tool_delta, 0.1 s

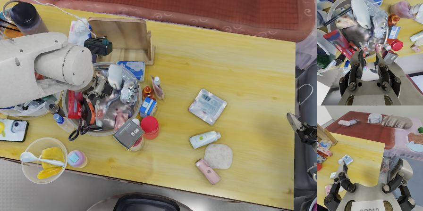R 388 653 220, -10 29 95, 99 -1 10, 126. L -157 714 289, 14 98 12, 95 -10 -29, 34. Camera 890, 0 94 33, 100 0 0

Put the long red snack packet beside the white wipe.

L502439496502499483499
